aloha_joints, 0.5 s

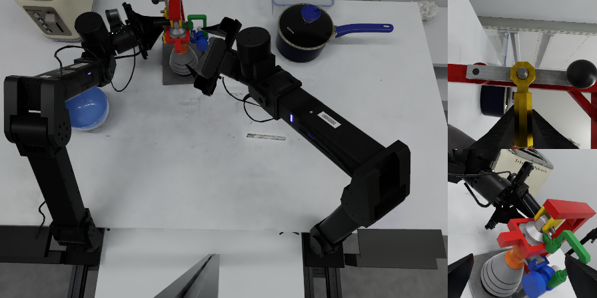R joints 33 98 78 2 -16 -38, 426 25 193, 59 74 -32, 78 -42 46, 87. L joints -2 126 81 43 54 -92, 550 127 138, 54 -84 -4, 9 1 100, 14. Camera -10 -33 769, 31 -1 -95, 1 -100 1
[-0.038, 2.203, 1.406, 0.758, 0.940, -1.606, 0.16, 0.582, 1.718, 1.353, 0.043, -0.279, -0.660, 1.00]

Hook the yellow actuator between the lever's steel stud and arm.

[-0.039, 2.240, 1.386, 0.900, 0.939, -1.572, 0.00, 0.582, 1.718, 1.353, 0.043, -0.279, -0.660, 1.00]
